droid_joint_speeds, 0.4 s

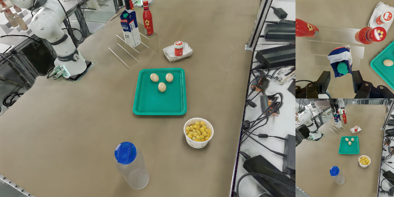R joints 22 -31 15 -139 8 109 -33, 305 247 327, -1 0 -100, 91 -41 -1, 46. Camera 880 -597 728, -35 55 -76, 90 41 -12

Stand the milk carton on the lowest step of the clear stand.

[0.10, 0.03, -0.06, -0.12, -0.03, 0.16, -0.40, 0.28]
